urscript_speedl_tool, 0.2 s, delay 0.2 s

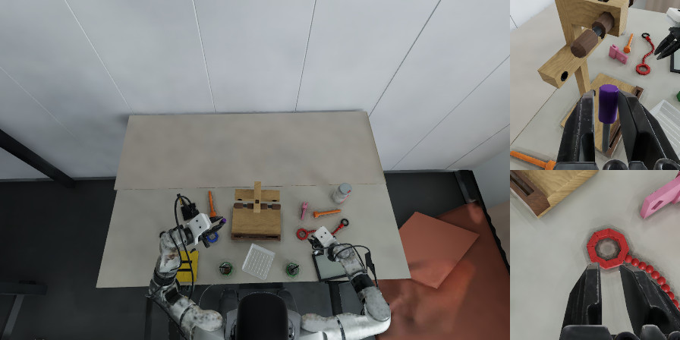R 225 1048 219, -50 70 51, 72 1 69, 14. L -99 838 229, 77 41 49, 50 9 -86, 14. Camera 1104, 1 90 44, 100 -1 0

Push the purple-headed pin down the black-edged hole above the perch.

speedl(in_tool([0.000, 0.000, 0.000, 0.00, 0.00, 0.00]), a=5) # right
rq_move(208) # right
speedl(in_tool([0.166, 0.002, 0.100, 0.18, 0.60, -0.11]), a=5) # left
rq_move(254) # left
